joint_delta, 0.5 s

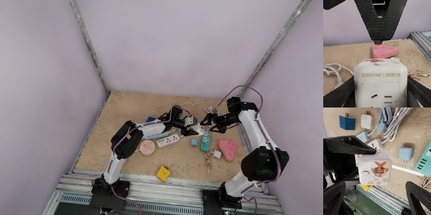R joints -1 99 95 -82 -37 3, 326 -210 226, 6 61 -79, -3 -79 -61, 84. L joints -42 121 85 9 48 22, 331 -160 182, -5 -95 -29, -100 7 -3, 57. Camera -90 42 871, 64 3 -77, 9 -100 3

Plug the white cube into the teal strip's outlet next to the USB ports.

R534490438611510568499 L500500500496500498460
